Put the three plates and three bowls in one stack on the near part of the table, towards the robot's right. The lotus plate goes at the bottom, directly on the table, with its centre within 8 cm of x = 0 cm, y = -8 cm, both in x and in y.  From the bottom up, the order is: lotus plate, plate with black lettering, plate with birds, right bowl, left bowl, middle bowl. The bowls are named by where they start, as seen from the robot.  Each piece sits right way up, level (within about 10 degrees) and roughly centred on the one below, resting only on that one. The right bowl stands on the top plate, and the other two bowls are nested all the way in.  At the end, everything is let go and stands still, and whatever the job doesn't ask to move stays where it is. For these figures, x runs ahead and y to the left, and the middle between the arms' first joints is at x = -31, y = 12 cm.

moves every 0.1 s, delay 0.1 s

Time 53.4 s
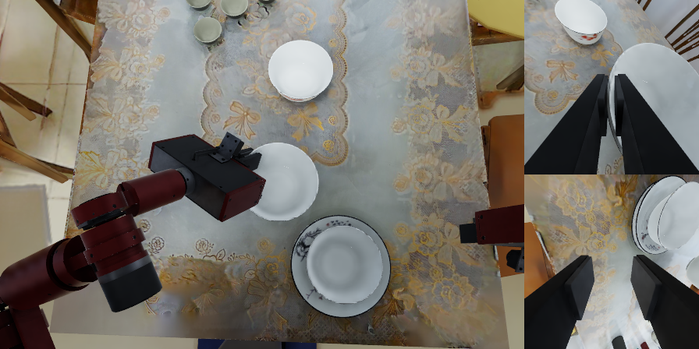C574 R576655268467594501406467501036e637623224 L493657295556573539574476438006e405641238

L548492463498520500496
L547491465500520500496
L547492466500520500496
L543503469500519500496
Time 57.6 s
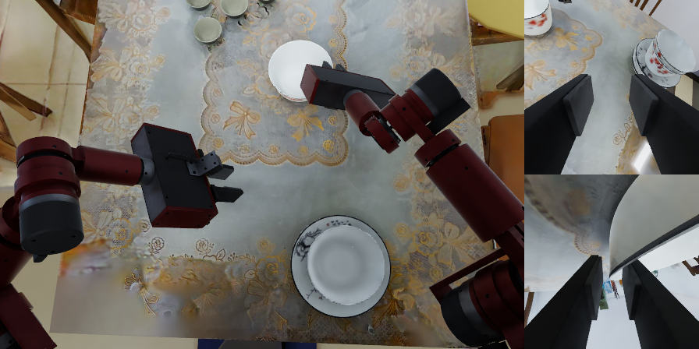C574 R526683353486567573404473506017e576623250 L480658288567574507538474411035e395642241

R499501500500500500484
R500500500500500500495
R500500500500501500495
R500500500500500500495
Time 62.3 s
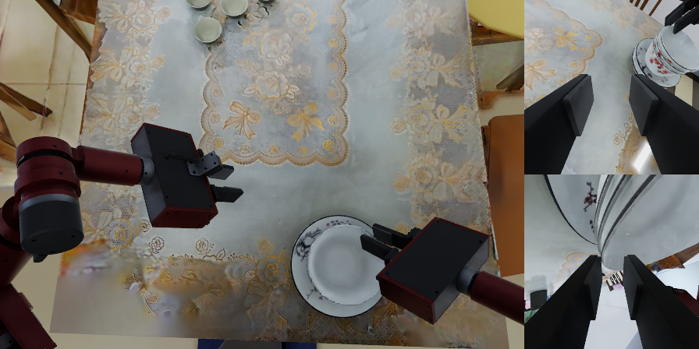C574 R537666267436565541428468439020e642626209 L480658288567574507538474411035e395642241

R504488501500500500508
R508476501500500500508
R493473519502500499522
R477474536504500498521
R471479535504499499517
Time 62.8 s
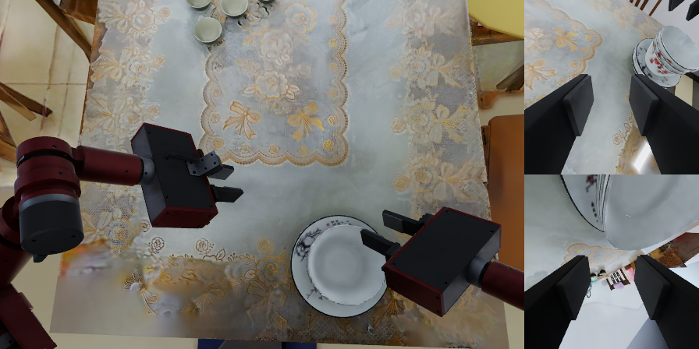C574 R535656275438566543427471439048e639625216 L480658288567574507538474411035e395642241

R473487529503499500512e476495536
R484494515e488495519
R496498504
hold
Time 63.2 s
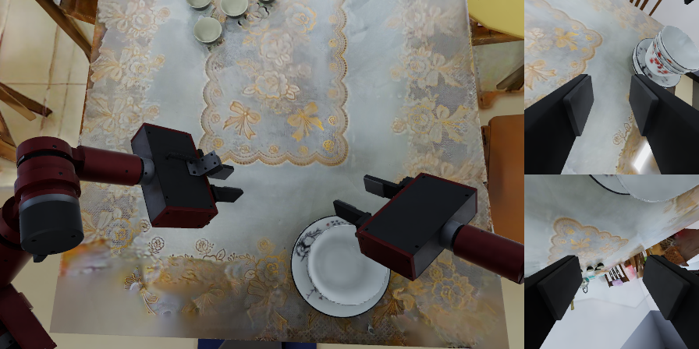C574 R528653282438565544427472437060e633624227 L480658288567574507538474411035e395642241

hold
hold
hold
hold
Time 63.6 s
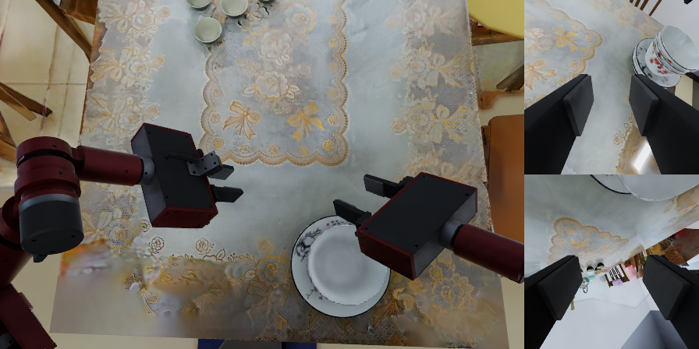C574 R528653282438565544427472437060e633624227 L480658288567574507538474411035e395642241

hold
hold
hold
hold
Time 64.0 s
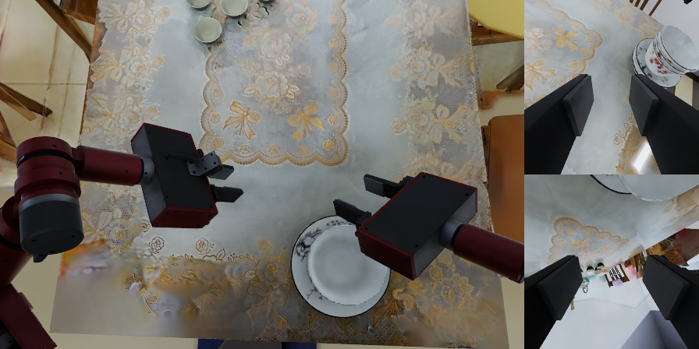C574 R528653282438565544427472437060e633624227 L480658288567574507538474411035e395642241

hold
hold
hold
hold
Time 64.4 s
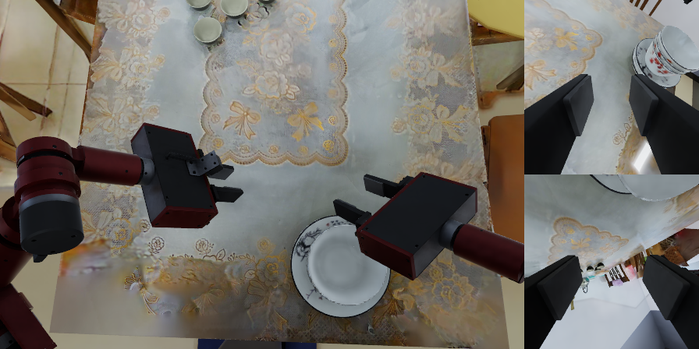C574 R528653282438565544427472437060e633624227 L480658288567574507538474411035e395642241

done
